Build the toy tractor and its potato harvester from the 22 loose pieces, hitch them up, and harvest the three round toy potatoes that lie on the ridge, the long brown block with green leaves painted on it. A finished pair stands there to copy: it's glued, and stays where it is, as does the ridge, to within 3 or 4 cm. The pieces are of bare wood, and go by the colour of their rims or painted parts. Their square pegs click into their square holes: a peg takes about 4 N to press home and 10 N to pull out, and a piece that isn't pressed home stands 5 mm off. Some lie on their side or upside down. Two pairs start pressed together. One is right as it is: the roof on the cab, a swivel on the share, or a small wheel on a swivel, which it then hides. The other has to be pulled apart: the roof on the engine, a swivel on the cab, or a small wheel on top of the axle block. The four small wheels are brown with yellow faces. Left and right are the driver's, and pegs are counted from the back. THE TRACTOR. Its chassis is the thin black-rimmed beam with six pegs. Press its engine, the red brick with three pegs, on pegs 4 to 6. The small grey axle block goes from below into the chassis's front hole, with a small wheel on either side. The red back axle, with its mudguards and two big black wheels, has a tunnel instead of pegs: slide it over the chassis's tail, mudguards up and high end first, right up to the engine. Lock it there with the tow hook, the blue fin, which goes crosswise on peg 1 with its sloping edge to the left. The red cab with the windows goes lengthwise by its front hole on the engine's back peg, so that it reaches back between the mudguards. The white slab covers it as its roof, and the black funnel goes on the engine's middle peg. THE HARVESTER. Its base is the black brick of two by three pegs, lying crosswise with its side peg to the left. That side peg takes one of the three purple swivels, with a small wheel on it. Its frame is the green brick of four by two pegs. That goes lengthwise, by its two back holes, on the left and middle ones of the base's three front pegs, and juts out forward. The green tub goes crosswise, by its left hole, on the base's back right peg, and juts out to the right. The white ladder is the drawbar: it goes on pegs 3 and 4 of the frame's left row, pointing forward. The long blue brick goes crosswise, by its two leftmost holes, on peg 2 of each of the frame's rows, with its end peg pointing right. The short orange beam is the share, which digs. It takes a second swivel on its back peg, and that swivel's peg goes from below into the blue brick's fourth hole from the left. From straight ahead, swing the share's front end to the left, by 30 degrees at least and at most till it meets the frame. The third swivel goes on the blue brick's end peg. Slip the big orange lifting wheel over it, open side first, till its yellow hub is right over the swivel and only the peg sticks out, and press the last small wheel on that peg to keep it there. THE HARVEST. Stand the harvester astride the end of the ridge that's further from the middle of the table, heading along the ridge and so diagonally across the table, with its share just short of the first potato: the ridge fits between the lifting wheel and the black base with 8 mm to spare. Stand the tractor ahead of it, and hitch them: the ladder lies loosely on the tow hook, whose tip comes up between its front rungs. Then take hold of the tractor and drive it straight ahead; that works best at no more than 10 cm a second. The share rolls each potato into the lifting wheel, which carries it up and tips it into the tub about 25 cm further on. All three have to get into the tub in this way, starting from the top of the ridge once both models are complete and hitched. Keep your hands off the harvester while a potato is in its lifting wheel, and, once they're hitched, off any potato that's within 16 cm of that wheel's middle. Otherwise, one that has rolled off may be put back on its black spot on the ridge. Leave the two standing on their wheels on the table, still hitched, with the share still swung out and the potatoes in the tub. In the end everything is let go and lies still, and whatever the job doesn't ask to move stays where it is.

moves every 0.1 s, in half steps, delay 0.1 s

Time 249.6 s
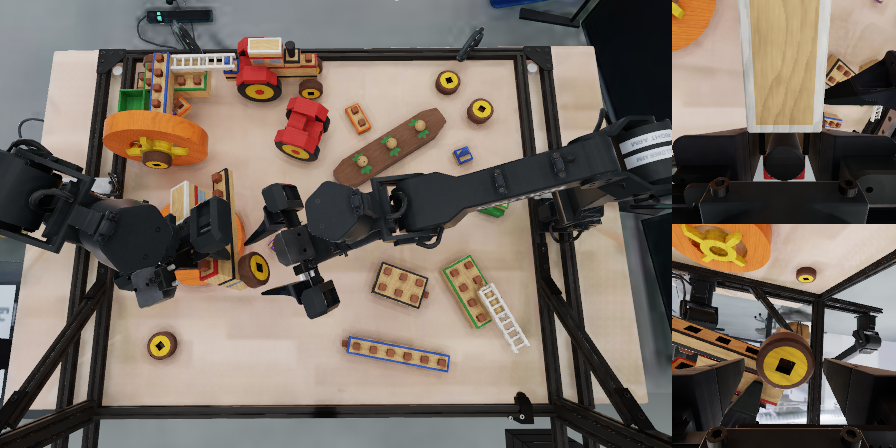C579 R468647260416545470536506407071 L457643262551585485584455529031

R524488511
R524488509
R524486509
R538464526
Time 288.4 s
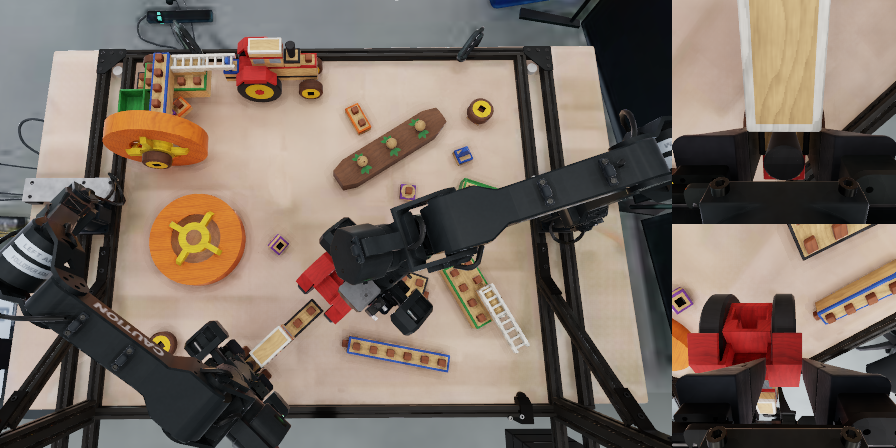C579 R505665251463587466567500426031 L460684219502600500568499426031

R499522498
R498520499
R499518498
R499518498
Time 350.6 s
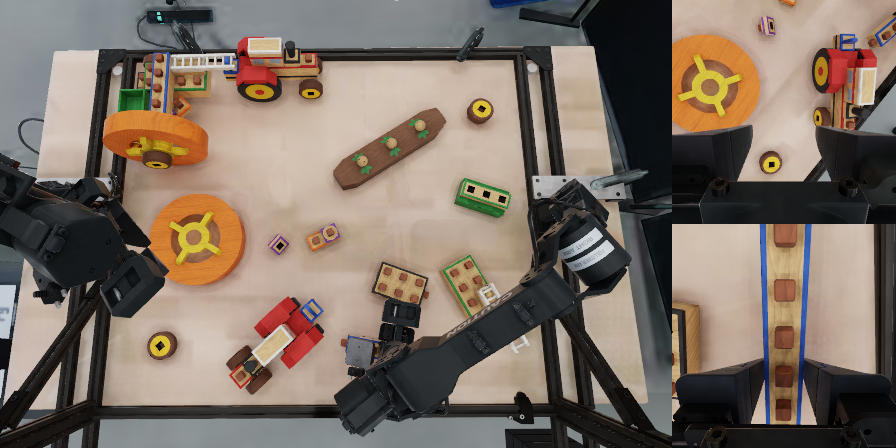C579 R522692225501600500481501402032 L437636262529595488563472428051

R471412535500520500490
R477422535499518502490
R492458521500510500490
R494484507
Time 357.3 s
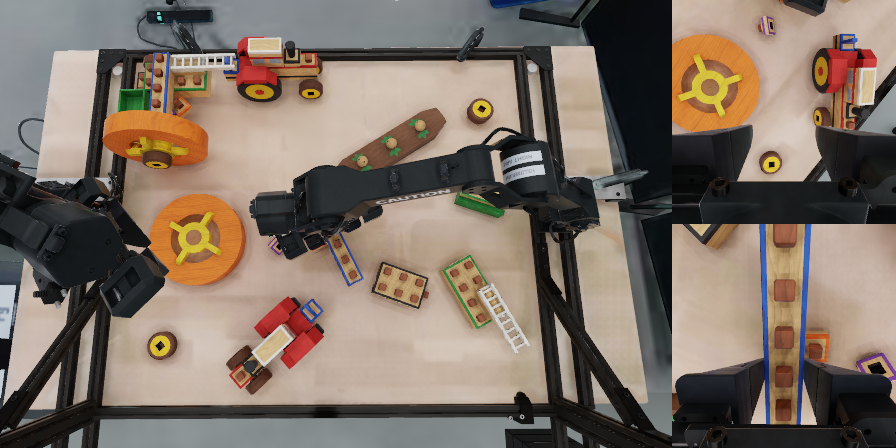C579 R495692282501600500410501456032 L437636262529595488563472428051

R500506500501500498490
R500504500501514498490
R500502500501528498490
R500504500500538500490
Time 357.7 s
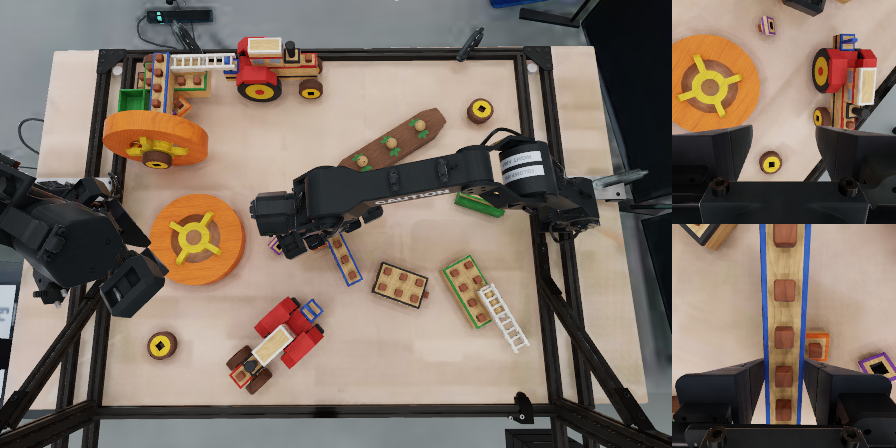C579 R495692282501600500408501460032 L437636262529595488563472428051

R500502500500540500490
R502504501498540499490
R500504500498540499490
R500504500499540498490
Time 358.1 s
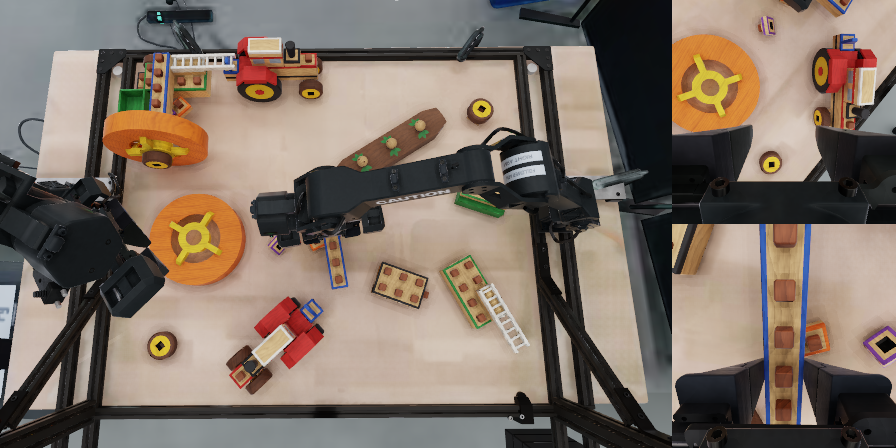C579 R495692281501600500401501487032 L437636262529595488563472428051

R500502500501540498490
R500502500500540500490
R501504498500540500490
R502504499501538498490
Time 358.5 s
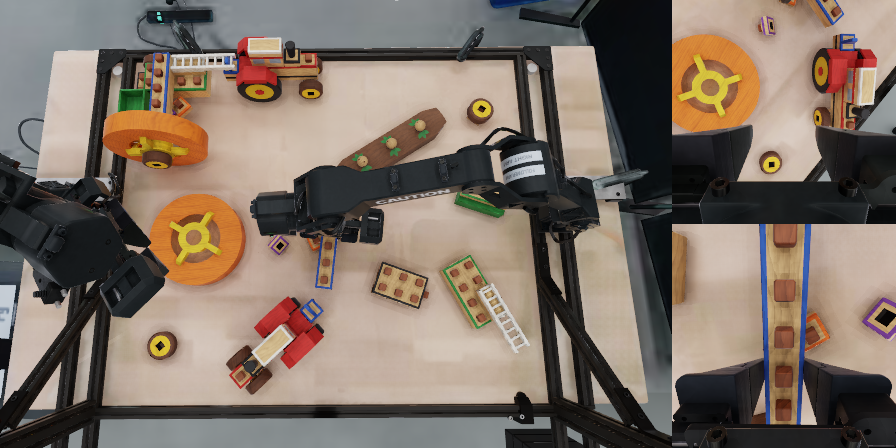C579 R495692281501600500401501514032 L437636262529595488563472428051

R500504500498536499490
R500504500500522500490
R500504500501508498490
hold
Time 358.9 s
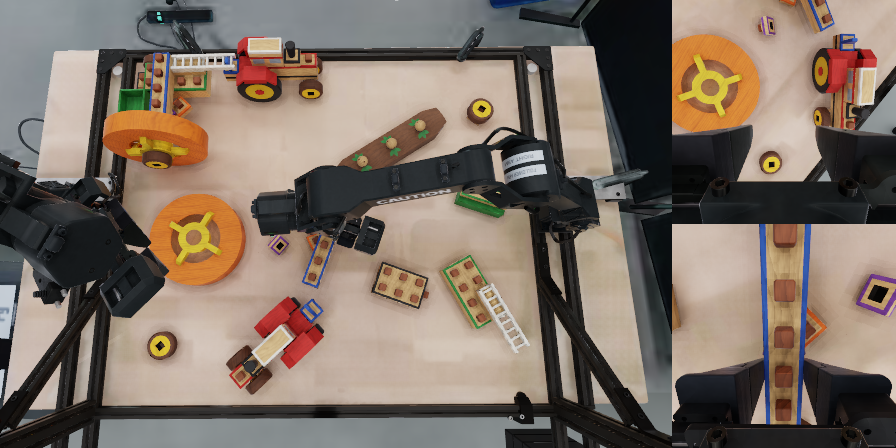C579 R495692281501600500406501534032 L437636262529595488563472428051

hold
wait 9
R500500500
R500498500
R501498498500500500521
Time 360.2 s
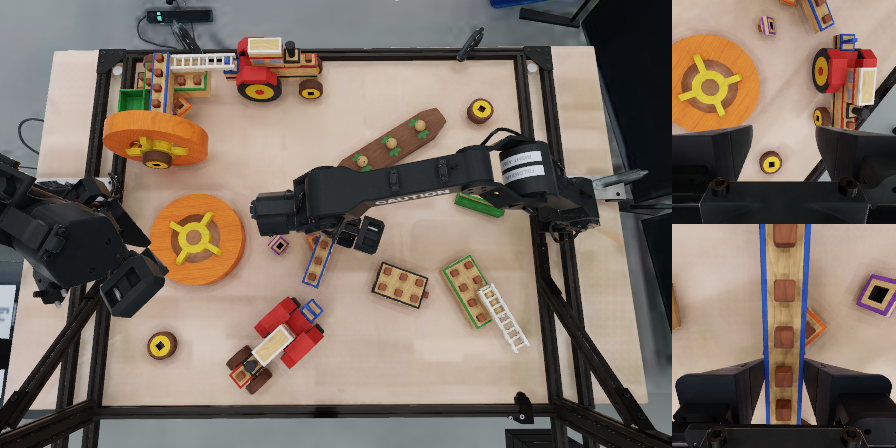C579 R495692281501600500406501534032 L437636262529595488563472428051

R501498498500500500521
R502500501500500500518
hold
hold
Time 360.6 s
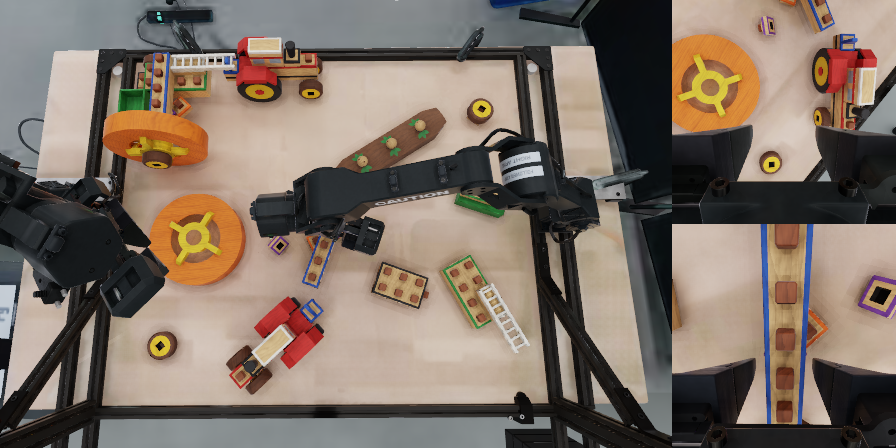C579 R495693281502600500406502534050 L437636262529595488563472428051

hold
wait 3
R500466500
R502434501
R520410504499500504500
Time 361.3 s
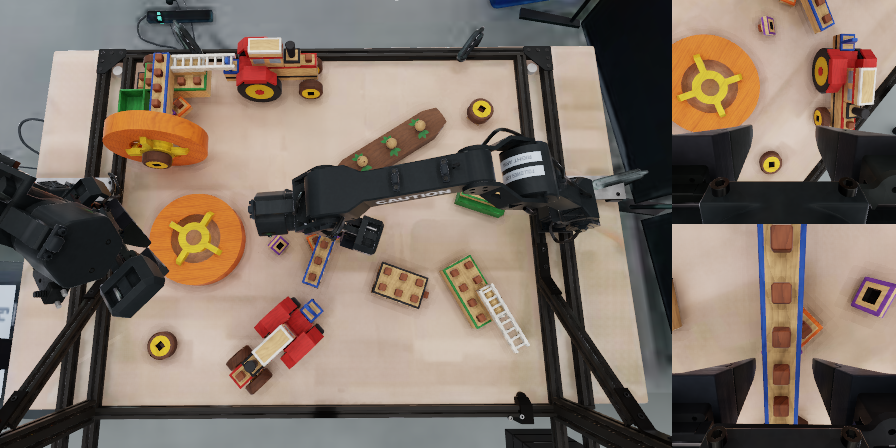C579 R495688281501600500406501534050 L437636262529595488563472428051

R540406507500500506500
R554408509500500508500
R564412508500500508500
R572422509500500508500
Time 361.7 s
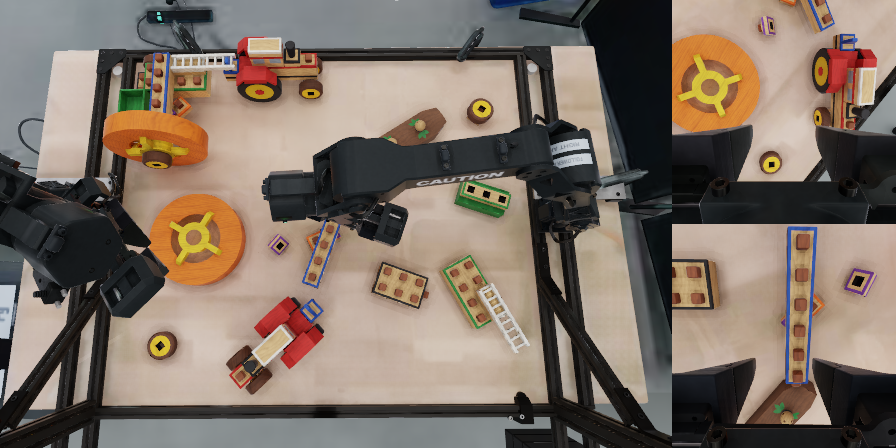C579 R503669283497600500406497534050 L437636262529595488563472428051

R576424510500500508500
R574438509500500508500
R569448508500500508500
R540474506
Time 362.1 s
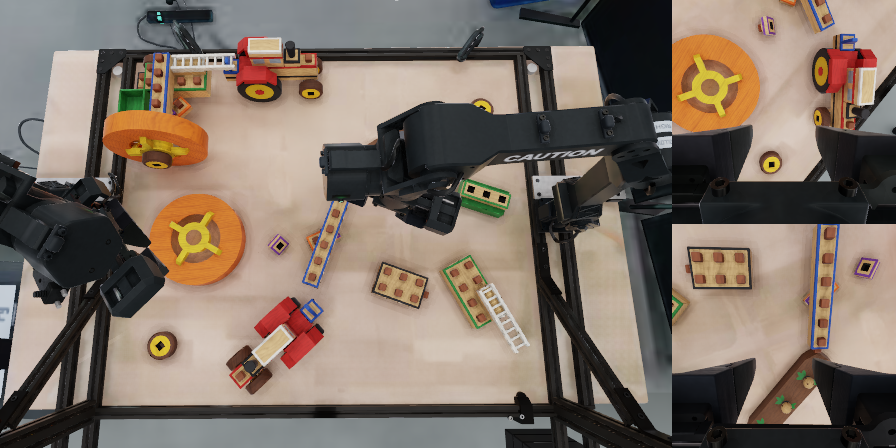C579 R517655285490600499406491534050 L437636262529595488563472428051

R514492502
hold
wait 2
R512494501
R543476504499500504500
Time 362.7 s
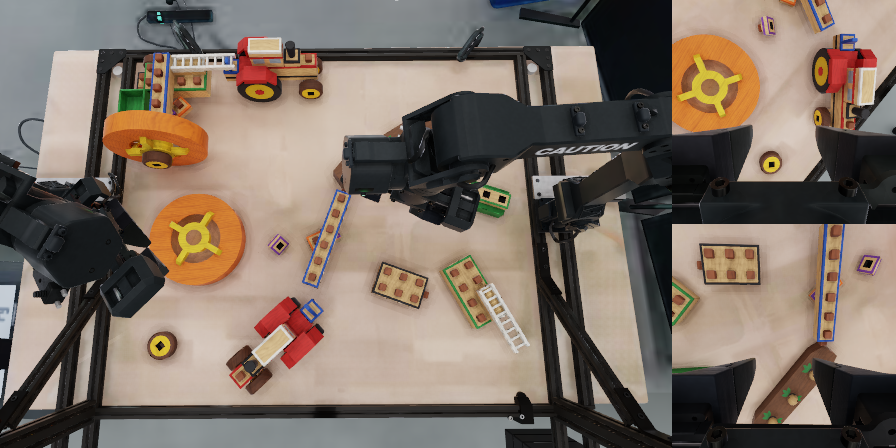C579 R521652285489599499406490534050 L437636262529595488563472428051

R579458509500500508500
R600456508499500510500
R595466509499500510500
R565482505500500506500
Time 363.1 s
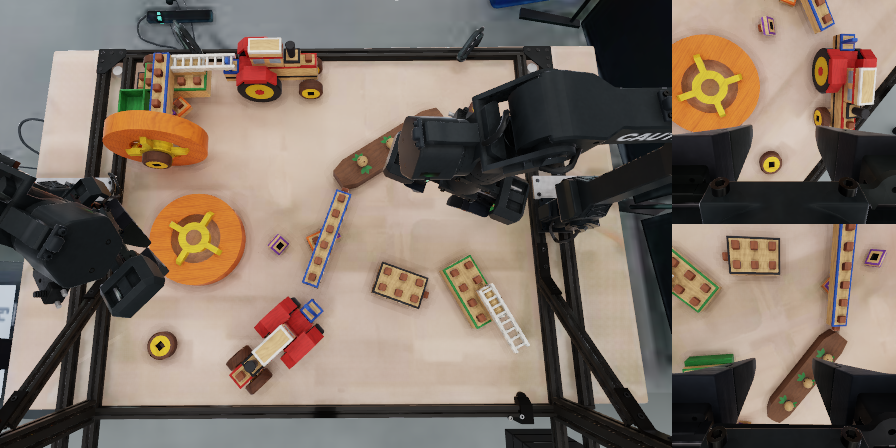C579 R536644287483599499407485534050 L437636262529595488563472428051

R529492502
R506498500
hold
hold
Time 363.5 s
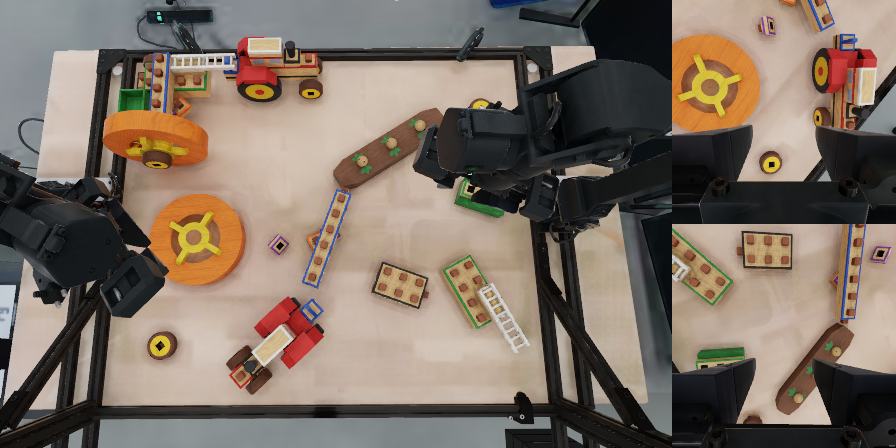C579 R542643287482598499407483534050 L437636262529595488563472428051

hold
L502502499
L509502496496494501500
L523504494493486502500
L536508492491480502500
L546510486489474501500
L555514485487466502500
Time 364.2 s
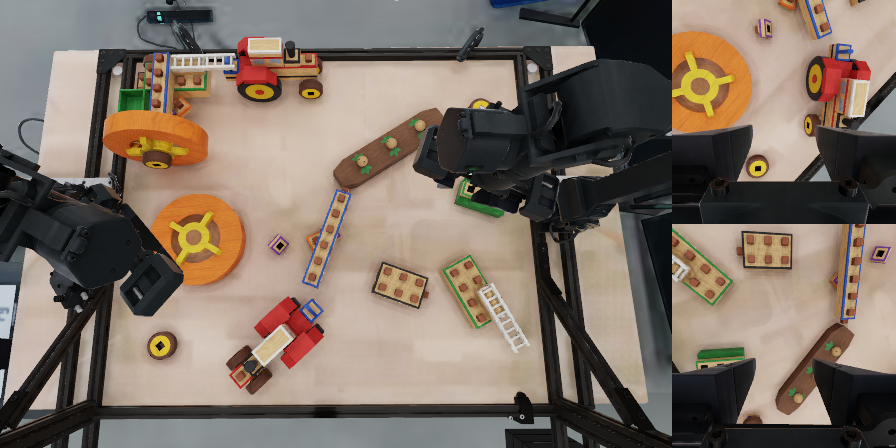C579 R542643287481598499407483534050 L442637261529595487570469436051

L563518483485462502500
L572522483483458501500
L578528483480454503500
L584532485478450504500
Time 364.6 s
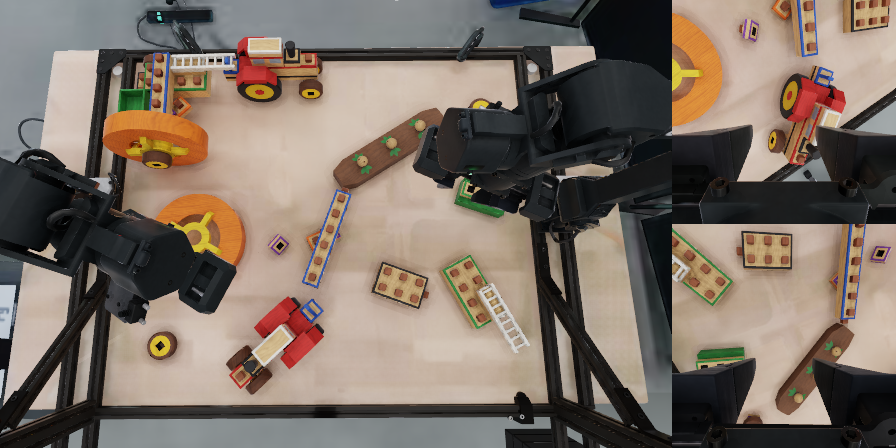C579 R542643287481598499407483534050 L455641258532594486585465461051

L587536488476448503500
L591540489474446503500
L593544490474444503500
L593550494474442505500
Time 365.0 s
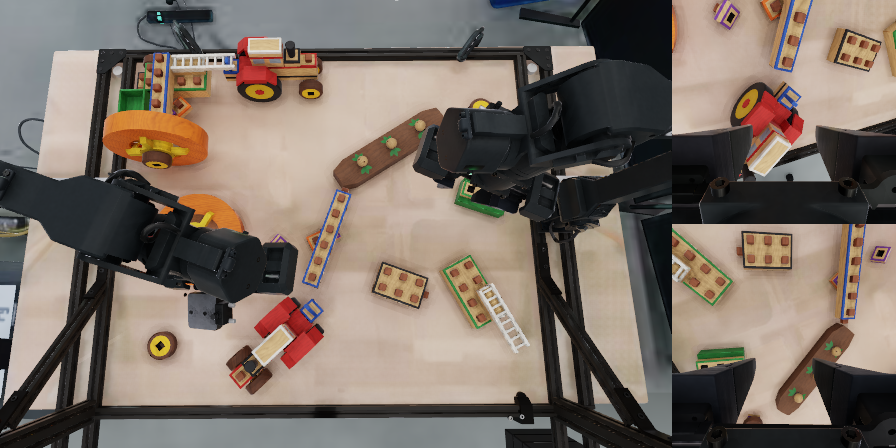C579 R542643287481598499407483534050 L475651255536592485593465506051

L591556495474444505500
L588560499472444502500
L584560504472444502500
L582562505472446504500
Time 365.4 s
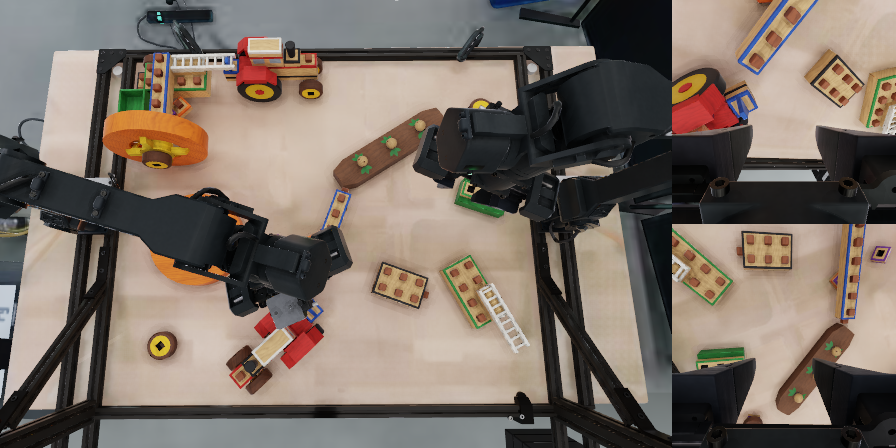C579 R542643287482598499407483534050 L491661255539591484586470542051

L577562508472448504500
L570564510474452505500
L563562512474454503500
L557558512477458501500
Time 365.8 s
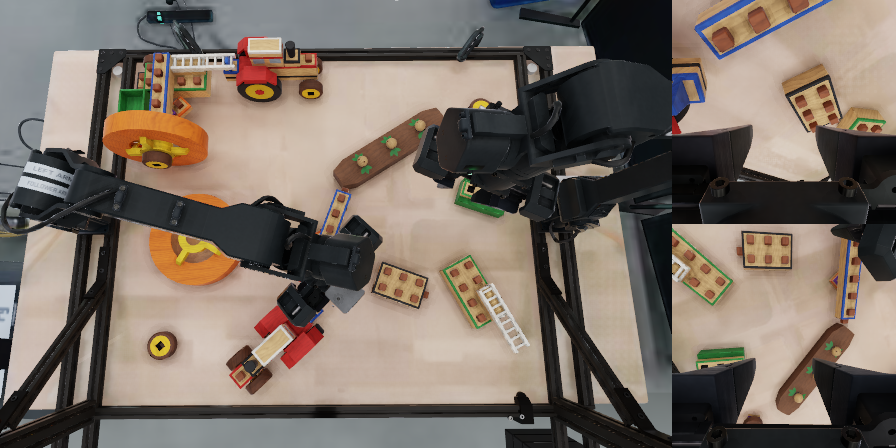C579 R542643287482598499407483534050 L505674256543589483565483574051

L549552510479462502500
L543548510480466503500
L535542510483472501500
L527532508485478500500
